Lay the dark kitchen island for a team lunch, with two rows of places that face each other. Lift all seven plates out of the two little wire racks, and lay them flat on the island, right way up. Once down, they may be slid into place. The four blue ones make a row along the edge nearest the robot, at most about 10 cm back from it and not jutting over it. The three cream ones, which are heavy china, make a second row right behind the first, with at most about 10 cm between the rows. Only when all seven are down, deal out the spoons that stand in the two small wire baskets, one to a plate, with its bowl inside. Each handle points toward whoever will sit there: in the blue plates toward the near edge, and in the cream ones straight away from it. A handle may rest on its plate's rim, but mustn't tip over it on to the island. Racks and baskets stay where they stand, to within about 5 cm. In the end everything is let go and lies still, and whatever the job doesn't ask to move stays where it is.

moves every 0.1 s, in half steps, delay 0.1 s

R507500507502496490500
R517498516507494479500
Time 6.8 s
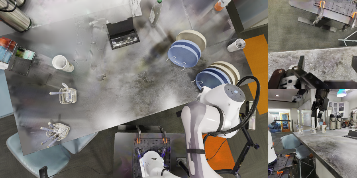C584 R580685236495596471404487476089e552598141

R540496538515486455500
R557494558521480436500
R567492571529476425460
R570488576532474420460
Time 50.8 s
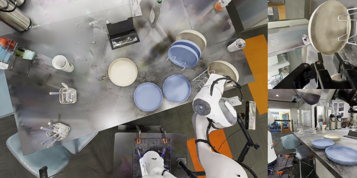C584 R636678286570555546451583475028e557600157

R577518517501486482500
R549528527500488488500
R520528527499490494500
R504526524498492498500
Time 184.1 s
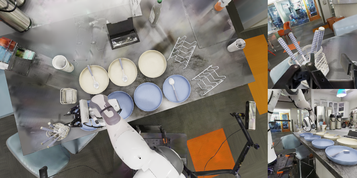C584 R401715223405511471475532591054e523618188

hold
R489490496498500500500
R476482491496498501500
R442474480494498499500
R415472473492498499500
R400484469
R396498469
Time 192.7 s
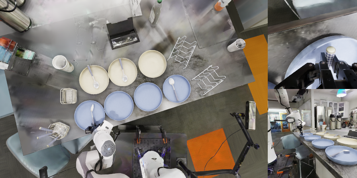C584 R440739212458589516410461482015e525603156

R485502506
R492502503
hold
hold
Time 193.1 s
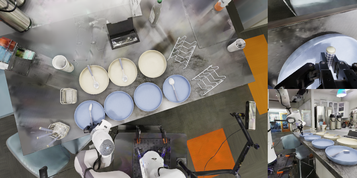C584 R437739213457589516410460481015e524604158

hold
R502496498
R502496498
R502496500
R502496500
R502496498
R502496500
R502496500
R504496497502500500516
R504496497502500500516
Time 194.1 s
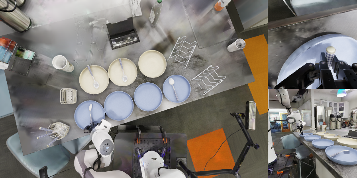C584 R437739213457589516410460481015e524604159

R506488497500500500516
R507484495500500500508
R517460489
R526442484
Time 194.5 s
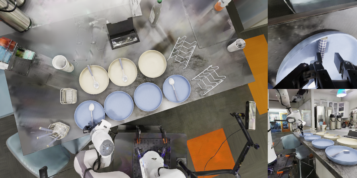C584 R437737214457588518410460481031e525603157

R523424476483506505500
R520410471469514511500
R495410468448526520523
R475414469433536526523
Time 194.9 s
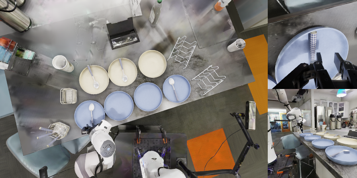C584 R437727213453588513412455488032e531600148

R447426470422542530520
R425434475414546533510
R410446477410546532500
R400456479406546531500
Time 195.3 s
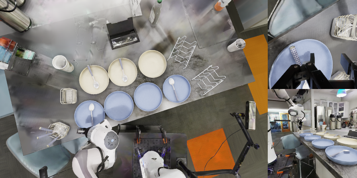C584 R430714208441580493421444524054e535599143

R392468480403542527500
R386478483401538525500
R393488486406532522500
R399496489412528519500
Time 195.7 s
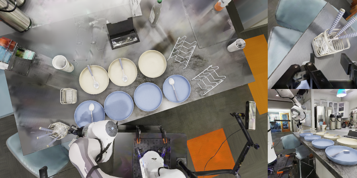C584 R416707203427563475438453563054e533600149

R420504494431520515500
R437508499447512510500
R460506502467506507500
R475504506476504504500
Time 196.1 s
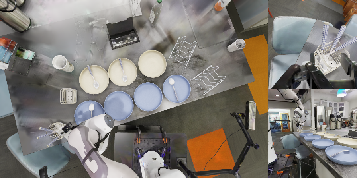C584 R406707201420549466448470580054e528603159

R485502506484504502500
R489500506486502502500
R492502503488502502500
R492502503488502502500
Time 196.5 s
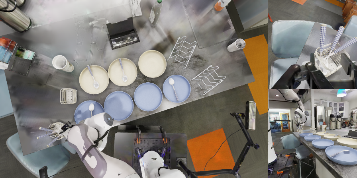C584 R404707201419547465449473582054e527604161

R495504505490500502500
R495506505494500501500
R496504503
hold
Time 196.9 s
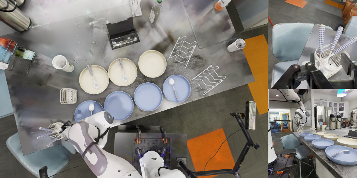C584 R403707202418545464450476583054e526604163

hold
R501498496
R501498496
R501498496
hold
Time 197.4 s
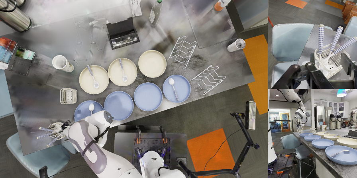C584 R403707201418544463450476583054e526605164

hold
R504500499
R504500501
R504500501
R495496495503498493500
R488492490506498487500
R468488477512494472500
R450486467516494461500
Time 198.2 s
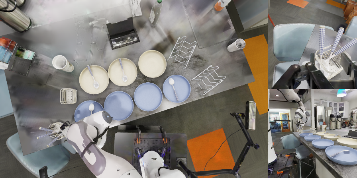C584 R402707200420547462448477582054e526605163

R431500460517494465500
R423516457514498474500
R428538466510500484500
R436558477505500491500
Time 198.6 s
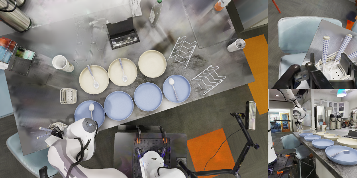C584 R394705193430561464442480579054e523605161

R448562492
R455558499
R464544503
R470532503
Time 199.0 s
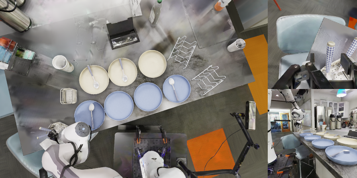C584 R388710190432563464442482579054e519607164

R476522504
R482518503
R484516502
R486516502
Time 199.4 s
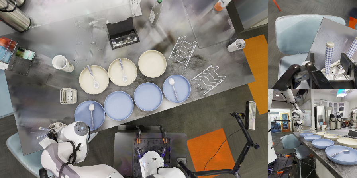C584 R386712190431563464442483579054e517608166

R488518502
R488518502
R490516502504498499460
R492512503502498500460
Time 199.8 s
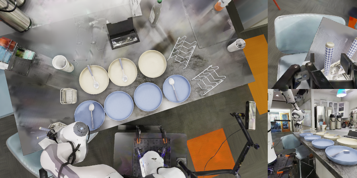C584 R386713190432564464442482579052e516609166

R497506505502500500460
R499502504500500500460
R501498504500500500470
R502498502500500500480
